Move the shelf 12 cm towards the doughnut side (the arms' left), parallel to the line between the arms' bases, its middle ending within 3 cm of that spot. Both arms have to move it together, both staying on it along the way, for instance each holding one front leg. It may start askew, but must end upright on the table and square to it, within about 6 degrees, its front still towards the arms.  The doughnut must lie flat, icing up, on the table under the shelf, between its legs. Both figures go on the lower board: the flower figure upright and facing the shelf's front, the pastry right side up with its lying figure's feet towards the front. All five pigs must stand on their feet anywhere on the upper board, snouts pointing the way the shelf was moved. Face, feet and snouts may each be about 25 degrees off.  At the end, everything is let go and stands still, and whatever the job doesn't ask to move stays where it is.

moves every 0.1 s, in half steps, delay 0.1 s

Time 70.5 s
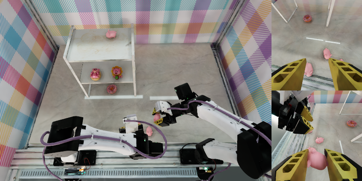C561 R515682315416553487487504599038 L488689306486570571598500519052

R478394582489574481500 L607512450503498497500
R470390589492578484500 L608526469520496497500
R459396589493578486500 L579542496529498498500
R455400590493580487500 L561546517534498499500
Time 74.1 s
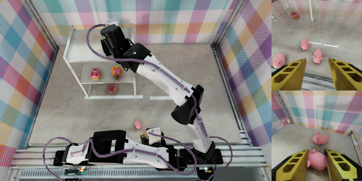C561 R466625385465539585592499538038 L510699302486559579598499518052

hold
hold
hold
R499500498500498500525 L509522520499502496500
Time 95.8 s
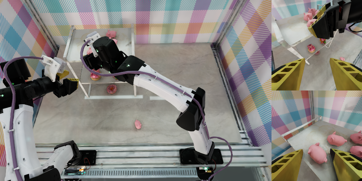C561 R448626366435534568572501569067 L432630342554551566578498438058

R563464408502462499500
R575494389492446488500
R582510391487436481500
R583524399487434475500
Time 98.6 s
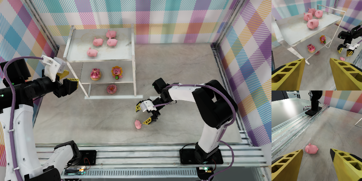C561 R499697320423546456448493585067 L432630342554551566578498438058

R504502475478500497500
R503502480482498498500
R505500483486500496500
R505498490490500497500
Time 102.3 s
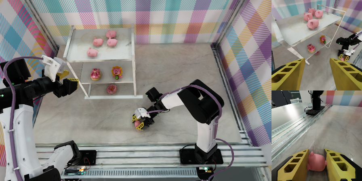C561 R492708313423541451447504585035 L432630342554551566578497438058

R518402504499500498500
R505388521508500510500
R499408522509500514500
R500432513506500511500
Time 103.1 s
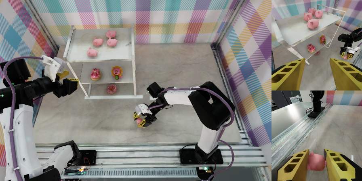C561 R495698314426546451447506585035 L432630342554552566578497438058

R494456508503500514500
R495464504502498512500
R496478499499498509500
R498488494496498506500
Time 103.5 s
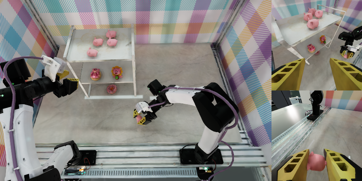C561 R494693315424544452447502585035 L432630342554552566578497438058

R499494496
hold
hold
hold
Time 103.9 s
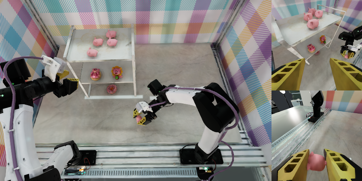C561 R494692314424542451447502585035 L432630342554552566578497438058

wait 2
R496518506505500502500
R493532511508500504500
R494552508508500504500
R498572505
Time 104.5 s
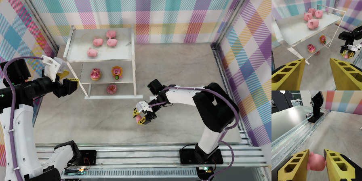C561 R493693316423541452447498585035 L432630342554552566578497438058

R505580496499500496500
R507576491496500495500
R509562488496500495500
R507552489496502495500
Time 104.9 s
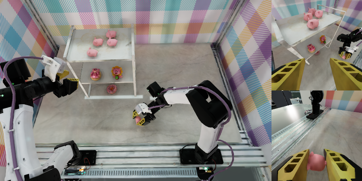C561 R493700316423541452447499585035 L432630342554552566578497438058

R509544488494502496500
R509540488494502494500
R509536488493500492528
R509536488491500493528
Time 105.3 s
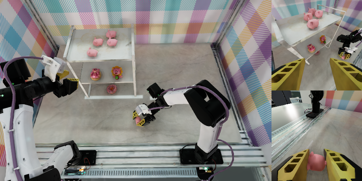C561 R493701316422541452447498585045 L432630342554552566578497438058

R509534488491502493516
R507532489494502494500
R507526491496502495500
R504516494
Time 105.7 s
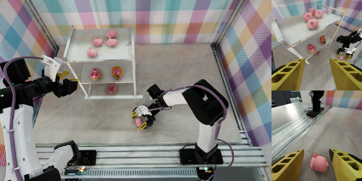C561 R494704315423541451447500585062 L432630342554552566578497438058

R500516500
R499520503502500499500
R502524499499500498500
R503522497
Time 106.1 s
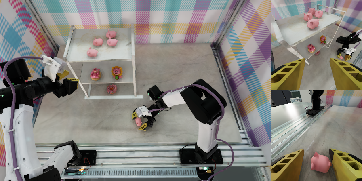C561 R494707315423541451447502585062 L432630342554552566578497438058

R503514497
R502508499
hold
hold
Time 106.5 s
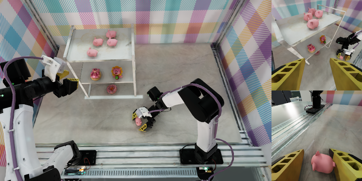C561 R494709314423541451447502585062 L432630342554552566578497438058

hold
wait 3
R496500512502508499500
R491498522502514499500
R491496529502518499500
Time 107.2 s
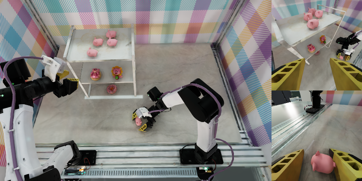C561 R494709314423541452448502585062 L432630342554552566578497438058

R488494534504520501500
R491494529504518501500
R493492524504516499500
R494490519506512498494
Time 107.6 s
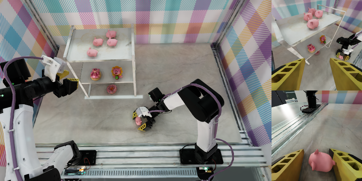C561 R494710316419540457455504589062 L432630342554552566578497438058

R499490515505508496494
R500490513505506496488
R500490511505506496488
R500490511505504496488
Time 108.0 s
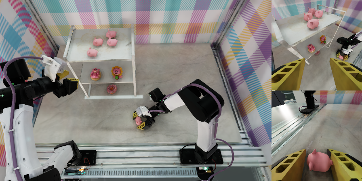C561 R494710317418540458456504590046 L432630342554552566578497438058

R499490509505504496488
R501490508505504496488
R499490509506504498488
R499490509506504498488
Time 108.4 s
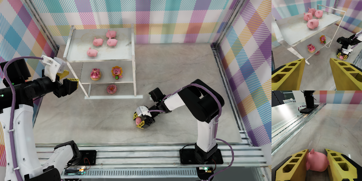C561 R494710317418541459457503590037 L432630342554552566578497438058

R498490507504502499488
R499492503503500501494
R498494501501500502494
R504488492495500498494
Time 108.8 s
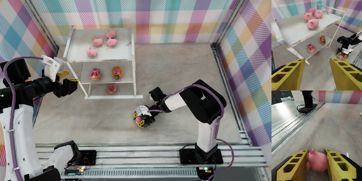C561 R493709318418542461458502591037 L432630342554552566578497438058

R508480487490498495504
R514450485489498493500
R517426488490498495500
R509414507501498502500
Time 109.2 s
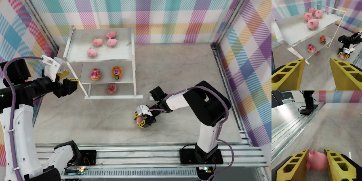C561 R495704316419543460459508591037 L432630342554552566578497438058

R500412525512498509500
R498446520509498507500
R500474506504496505500
R500492500
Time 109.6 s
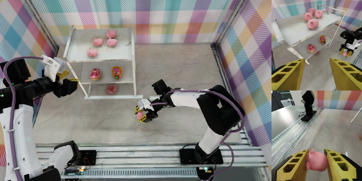C561 R496694319418543463460503591037 L432630342554552566578497438058

R496494501501496504500
R495492504504496505500
R494492506504496505500
R494492506504496505500
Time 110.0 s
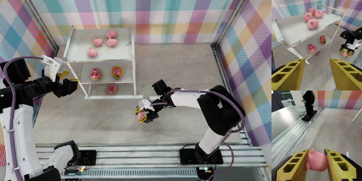C561 R496694319418543462459503591037 L432630342554552566578497438058

R495494504
hold
hold
hold
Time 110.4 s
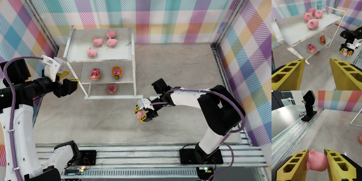C561 R496693320418543462458500591037 L432630342554552566578497438058

hold
hold
hold
R500504500
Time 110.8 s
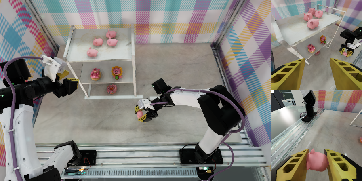C561 R495692319418542462458500591037 L432631342554552566578497438058

hold
hold
hold
hold
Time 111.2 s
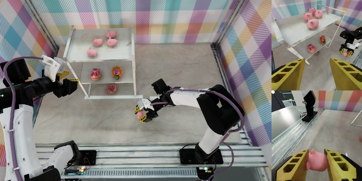C561 R496693319418542461458501591037 L432631342554552566578497438058

hold
R498480511496514495508
R497464522490526491500
R496430537492542488500
R498404549497554486500
R494376561502568487500
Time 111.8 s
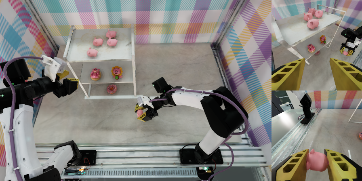C561 R495685322416544469470510595037 L432631342554552566578497438058

R490368567501580485500
R482362574504586486500
R476356576507590489500
R477360574506592492500
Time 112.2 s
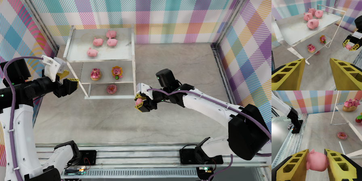C561 R491664329413549498502508600037 L432631342554552566578497438058

R481368572506596492500
R485374571506596494500
R489374572509598497500
R490374580511598500500
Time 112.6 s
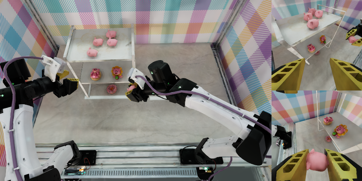C561 R484646334418552525532505594037 L432631342554552566578497438058

R484380588512596504500
R485392596517594513500
R489396597526590520500
R499416600529590522500
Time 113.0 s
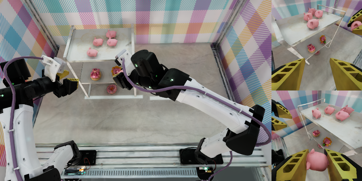C561 R476628344431548555563502578037 L432631342554552566578497438058

R502424601531590523500
R504444602527588516500
R503458599524584513500
R506474583514572510500
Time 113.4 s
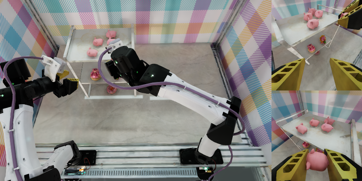C561 R470624359456540581587496549037 L432631342554552566578497438058

R512494564506560504500
R515504543499542503500
R516508535494530502500
R519500525497522503500
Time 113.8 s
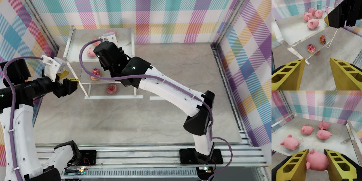C561 R466626367469542585593497535037 L432631342554552566578497438058

R519490523502520506500
R517488517505518507500
R514486514506516506500
R511486513506514506500
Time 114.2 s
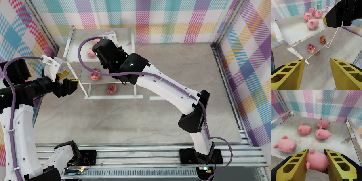C561 R467627368472545585595497533037 L432631342554552566578497438058

R510486511508514506500
R510486511508514506500
R511486513509514507500
R511486513508514506500
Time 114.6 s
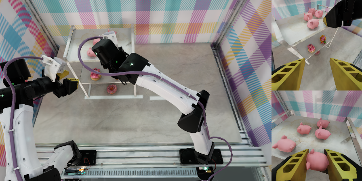C561 R467627368472545585595498532037 L432631342554552566578497438058

R508486512508512506500
R506488511508510504500
R503488508506506504500
R501492504
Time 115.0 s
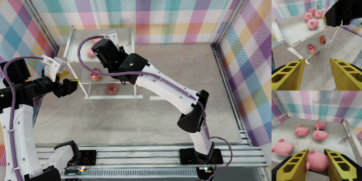C561 R468626370476542587596498527037 L432631342554552566578497438058

R500494500
hold
hold
hold
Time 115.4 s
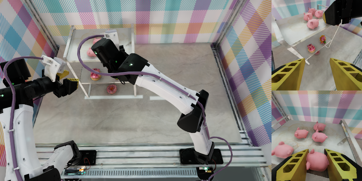C561 R468625370477541588597500526037 L432631342554552566578497438058

hold
R499502498499498498530
R499502498499498498530
R501502497499498498516
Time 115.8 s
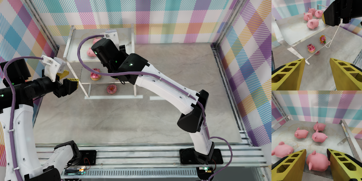C561 R468625370477541588597500526066 L432631342554552566578497438058

hold
hold
hold
R500476494508500504500
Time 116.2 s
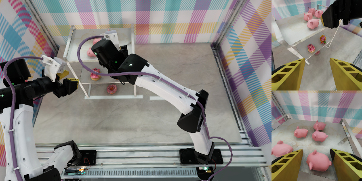C561 R468626370477541588597499526066 L432631342554552566578497438058

R501460491515502507500
R505440479523502511500
R513418466531502515500
R516402454536502517500
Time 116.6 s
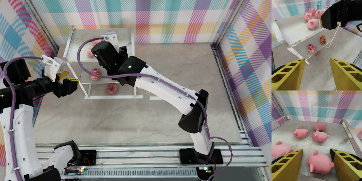C561 R468626369477537590597498525066 L432631342554552566578497438058

R518392454541502522500
R522408459541502520500
R523430462539504514500
R523460462522502503500
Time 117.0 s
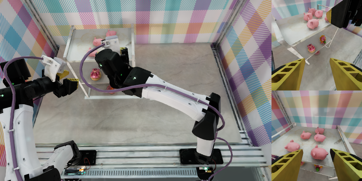C561 R469620363475521594597499526066 L432631342554552566578497438058

R520480461509502495500
R521476463494502494500
R525472464485502495500
R523454462492502501500
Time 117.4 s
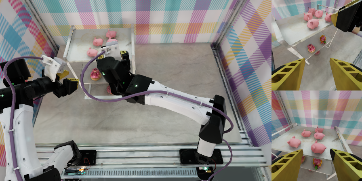C561 R470620359475521595596495526066 L432631342554552566578497438058

R516442461498500507500
R512460468
R515464476
R518462485502502506500
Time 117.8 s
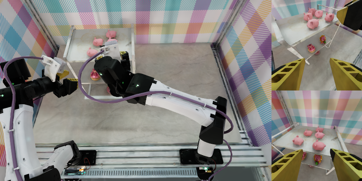C561 R470618355474523594596495527066 L432631342554552566578497438058

R519460487503504508500
R519460487503502508500
R519460487503502508500
R515464488503502508500
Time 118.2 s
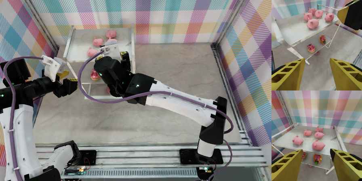C561 R470617355475523594596495527066 L432631342554552566578497438058

R512472492502502506500
R505488496
R500504500
R496512501
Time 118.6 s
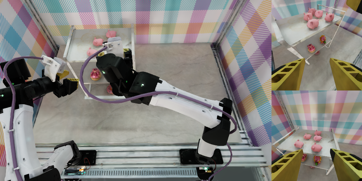C561 R473611353475520595597499525066 L432631342554552566578497438058

R496510501
R494510502
R494510502
R494508502
R496508501
R496508501
R496508501
R496508501
R496508501
R496508501
R496508501
R496508501
R496508501
R496508501
R496508501
R496508501
R496508501
R496506501
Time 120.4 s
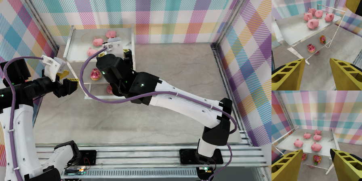C561 R473612353475521595597498525066 L432631342554552566578497438058

done
